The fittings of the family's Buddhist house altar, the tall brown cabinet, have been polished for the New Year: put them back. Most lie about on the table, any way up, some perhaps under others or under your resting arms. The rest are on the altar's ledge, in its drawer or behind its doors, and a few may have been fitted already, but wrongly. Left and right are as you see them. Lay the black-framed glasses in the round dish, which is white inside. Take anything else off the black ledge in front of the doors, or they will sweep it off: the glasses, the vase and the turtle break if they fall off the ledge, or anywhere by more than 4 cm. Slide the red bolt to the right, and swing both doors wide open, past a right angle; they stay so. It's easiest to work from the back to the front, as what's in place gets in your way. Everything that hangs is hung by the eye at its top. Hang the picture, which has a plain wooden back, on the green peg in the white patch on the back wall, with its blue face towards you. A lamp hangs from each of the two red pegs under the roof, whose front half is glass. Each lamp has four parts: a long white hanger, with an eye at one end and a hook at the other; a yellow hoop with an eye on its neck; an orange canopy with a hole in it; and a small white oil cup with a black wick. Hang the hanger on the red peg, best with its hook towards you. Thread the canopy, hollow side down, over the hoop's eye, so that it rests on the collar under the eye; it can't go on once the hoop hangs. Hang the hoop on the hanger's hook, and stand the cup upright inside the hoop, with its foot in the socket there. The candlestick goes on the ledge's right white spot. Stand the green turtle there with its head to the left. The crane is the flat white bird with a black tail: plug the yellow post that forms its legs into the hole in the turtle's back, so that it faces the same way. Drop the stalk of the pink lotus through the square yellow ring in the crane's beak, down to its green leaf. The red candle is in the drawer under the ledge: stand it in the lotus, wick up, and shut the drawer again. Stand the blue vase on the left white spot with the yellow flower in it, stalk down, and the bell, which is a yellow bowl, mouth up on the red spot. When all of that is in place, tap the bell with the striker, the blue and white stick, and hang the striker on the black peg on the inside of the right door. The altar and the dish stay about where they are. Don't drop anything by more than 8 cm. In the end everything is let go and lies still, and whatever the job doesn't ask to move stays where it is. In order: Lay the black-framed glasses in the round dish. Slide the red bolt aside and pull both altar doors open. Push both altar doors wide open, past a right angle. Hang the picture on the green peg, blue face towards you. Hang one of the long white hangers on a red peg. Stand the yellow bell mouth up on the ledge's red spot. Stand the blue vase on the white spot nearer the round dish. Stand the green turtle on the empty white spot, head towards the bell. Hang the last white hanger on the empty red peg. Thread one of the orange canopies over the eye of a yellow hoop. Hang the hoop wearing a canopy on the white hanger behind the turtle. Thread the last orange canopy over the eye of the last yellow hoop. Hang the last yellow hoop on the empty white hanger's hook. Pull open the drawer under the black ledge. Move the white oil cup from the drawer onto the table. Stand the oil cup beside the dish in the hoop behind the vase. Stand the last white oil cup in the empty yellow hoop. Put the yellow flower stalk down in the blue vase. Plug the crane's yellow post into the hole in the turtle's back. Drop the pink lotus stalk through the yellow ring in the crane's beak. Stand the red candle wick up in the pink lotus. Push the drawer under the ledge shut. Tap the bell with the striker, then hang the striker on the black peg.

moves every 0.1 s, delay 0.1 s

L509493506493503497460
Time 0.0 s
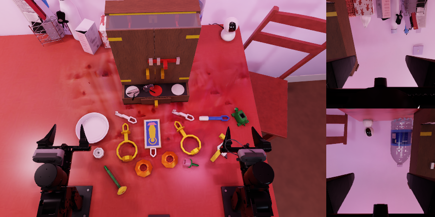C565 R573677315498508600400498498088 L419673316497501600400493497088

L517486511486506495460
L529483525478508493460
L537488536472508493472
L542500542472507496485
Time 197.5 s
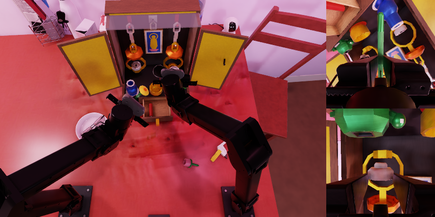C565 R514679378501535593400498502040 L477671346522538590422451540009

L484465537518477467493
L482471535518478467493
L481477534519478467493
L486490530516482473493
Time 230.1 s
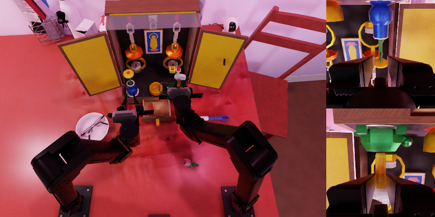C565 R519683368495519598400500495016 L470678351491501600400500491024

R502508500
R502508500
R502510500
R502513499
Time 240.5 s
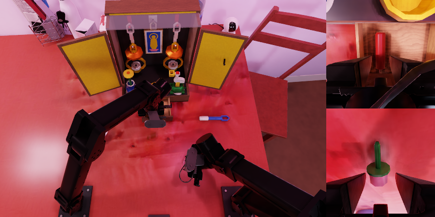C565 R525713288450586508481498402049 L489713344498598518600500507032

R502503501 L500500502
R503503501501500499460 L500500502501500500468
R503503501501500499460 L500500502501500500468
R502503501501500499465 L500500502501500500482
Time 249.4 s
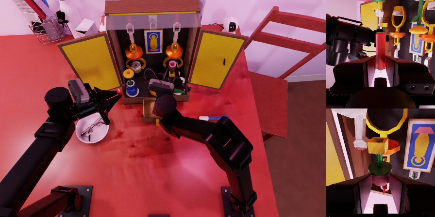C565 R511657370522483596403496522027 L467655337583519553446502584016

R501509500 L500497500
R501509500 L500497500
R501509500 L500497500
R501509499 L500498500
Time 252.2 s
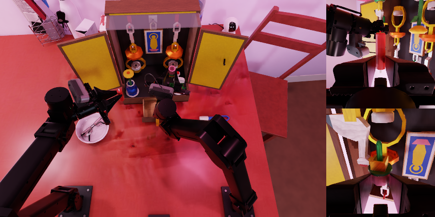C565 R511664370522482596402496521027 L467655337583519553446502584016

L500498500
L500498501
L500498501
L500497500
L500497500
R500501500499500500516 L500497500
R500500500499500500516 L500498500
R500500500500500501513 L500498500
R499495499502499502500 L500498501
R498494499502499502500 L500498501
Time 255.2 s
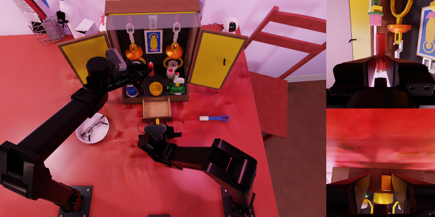C565 R499711332497553585400503495037 L493649360584518552447502585016

R488491537503498504500 L542497520502499497490
R488491537503498504500 L533498515502499497490
R488491536503498504500 L517497509501499497490
R488491536503498504500 L506496504
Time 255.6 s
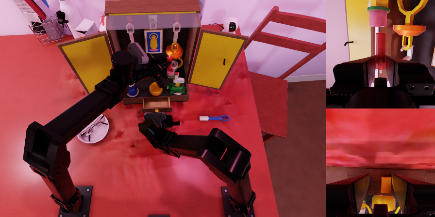C565 R498712344497553585400502495037 L509650368584516552447503585016

R489490529503498504500 L501495502
R489491523503498504500 L501495502
R490491514503498503500 L501495502
R491491508503498503500 L500495501
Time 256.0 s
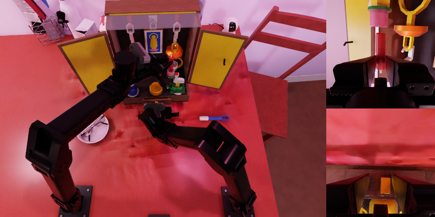C565 R497712354496553585400502495037 L511650369584516552447503585016

R491491505503498503500 L500496501
R491491504503499504500 L500497501
R492481487503499504500 L500496501
R493471470503499504500 L501496501
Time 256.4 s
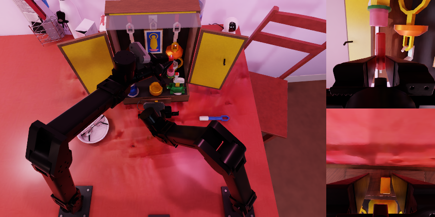C565 R497712355496553585400503494037 L511650369584515552447503585016

R493475476503499504500 L500497501
R494485492502500504500 L500497501
R498494502502501503500 L500496501
R496493502502500503500 L500497501
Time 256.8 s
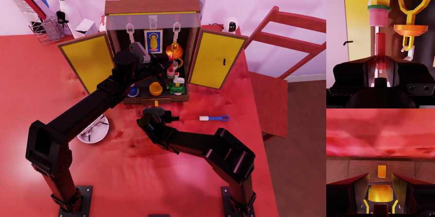C565 R497706347495553585400501493037 L511650369584515552447503585016

R495492502503500503500 L501497501
R495492503503500503500 L500496501
R494491503503500503500 L500497501
R494491503503500503500 L501497501
R494492503503500503500 L501497501
R494492503503499503500 L500496501
R494491503503499503500 L500496501
R494491503503499503500 L501497501
R494492502502499504500 L500497501
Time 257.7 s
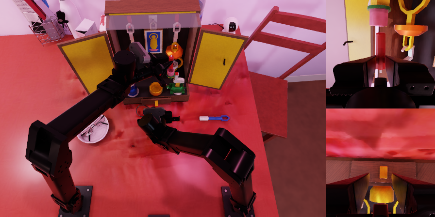C565 R497707347496553585400502493037 L511650369584515552447503585016

R493491503502500504500 L500497501
R493491503503499504500 L501497501
R493491503503499504500 L501496501
R492491503503499504500 L500497501
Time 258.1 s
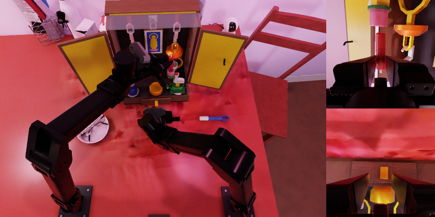C565 R498707347496553585400502494037 L511650369584515552447503585016

R493491503502499503500 L500497501
R493491503502499503500 L501497501
R493491502503499503500 L501496501
R492490503503499504500 L501496501
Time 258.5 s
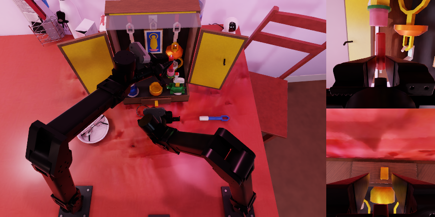C565 R498707347496553585400502494037 L511650369584515552447503585016

R492490503503499504500 L500497501
R492490503503499504500 L500497501
R492490503503499504500 L501496501
R492490503503499504500 L500497501
R492491503503499504500 L501498499
R492490503503499504500 L501500497502499500490
R494492502502499503500 L501503497
R494493502 L501503498
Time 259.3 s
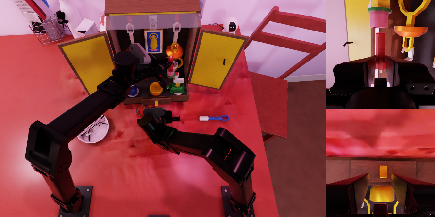C565 R497706347495552585400501494037 L511650369584516552447503584016

R494493502 L501503500
R494493501 L501503500
R494494501 L501505500
R494493502 L501507501
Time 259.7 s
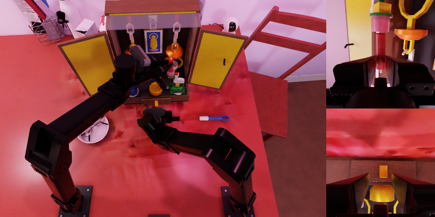C565 R497706347495552585400501494037 L511652368584515553446503584016

R494493502 L502505501
R494493501 L502504501
R494494502 L501505501
R494494502 L501505500
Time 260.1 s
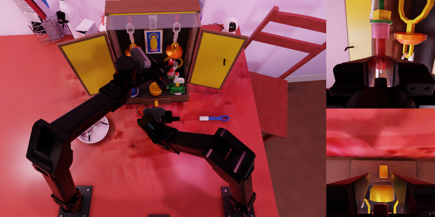C565 R497706347495552585400501494037 L511654368584515553446503584016

R494493501 L501505500
R494493501 L501505501
R494493502 L502504501
R494494502 L501503501
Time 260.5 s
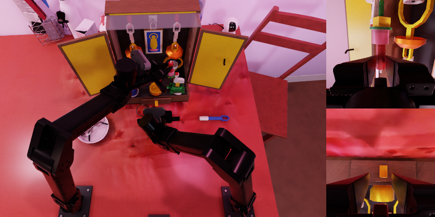C565 R497706347495552585400501494037 L511657368584515553446503584016

R494493502 L501501500
R494493501
R494494501
R494494502
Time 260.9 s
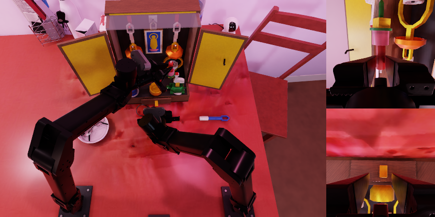C565 R497706347495552585400501494037 L511657368584515553446503584016

R494493502
R494493502
R494494502
R494494502
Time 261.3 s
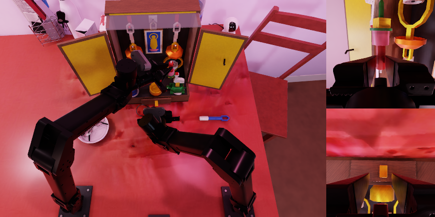C565 R497706347495552585400501494037 L511657368584514553446502584016

R494493501
R494493501
R494494502
R494494502
R494493501
R494493502
R494494502
R494494501
R494493501
R494493502
R494494502
R494494502
R494493502
R494493501
R494494501
R494494502
R494493502 L500500500500500500516
R494493502 L500500500500500500516
R494494501 L500500500500500500512
R494494501 L500498501
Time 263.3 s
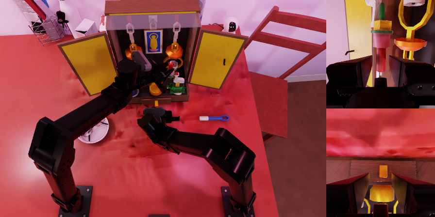C565 R497706347495552585400501494037 L511658368584515553446502584029

R494494502 L499497501
R494494502 L499497501
R494493502 L499497501
R503492498496502506500 L490495495
R511490494490505510500 L480494489
R526489491483511515500 L474491487
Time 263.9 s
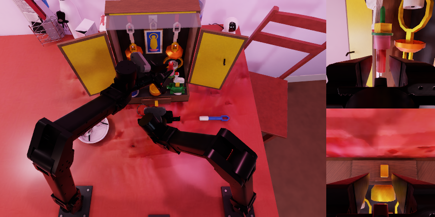C565 R499705346495555583400498496037 L509659367583516553446503584030

R536492489478516517500 L475489486
R544493491477521518500 L485492491
R546494493478524517500 L494494496
R547494495480526516500 L499496499
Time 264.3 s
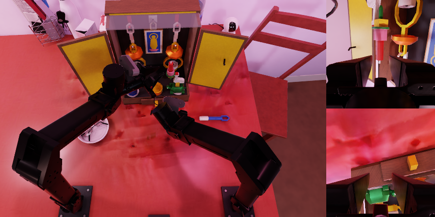C565 R512702344499572569403483516037 L502657363583515554445503584030

R547494496481527516500 L499495500
R547495497483529515500 L499495500
R546495497484530514500 L499495500
R543497496485530513500 L499495500
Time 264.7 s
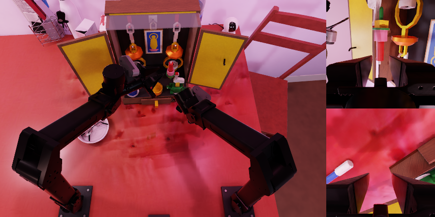C565 R533701342507589545423476559037 L502657362583516553446503584030

R542499497486530512500 L499495500
R540502496486530512500 L499495500
R539506496485531511500 L499495500
R536510494485531511500 L500497500
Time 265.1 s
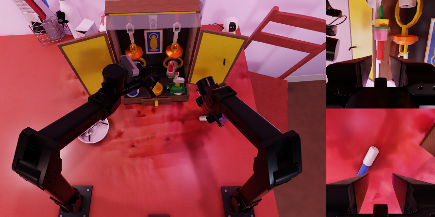C565 R551702341508597524457481588037 L502657362583515553446502584030

R534513493485530511500
R525512494487525509500
R518510495489520507500
R506504497494510504500
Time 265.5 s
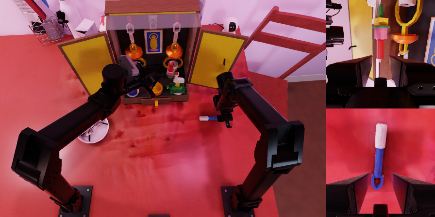C565 R563706339503600506490494599037 L502656362583514553446502584030

R501500499498504502500
R497498501
R497498502
R498498502
